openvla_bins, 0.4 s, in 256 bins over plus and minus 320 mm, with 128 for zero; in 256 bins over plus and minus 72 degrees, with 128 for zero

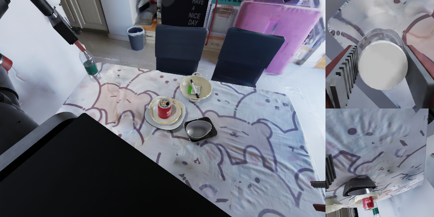R 445 248 441, -60 34 72, -56 46 -68, 70. L -404 -305 768, 25 42 87, 55 68 -48, 34. Base. Head 34 54. Camera 665, 0 -58 -81

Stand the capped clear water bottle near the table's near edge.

128 128 128 128 128 128 254 128 128 128 128 128 128 97 128 128 128 128 128
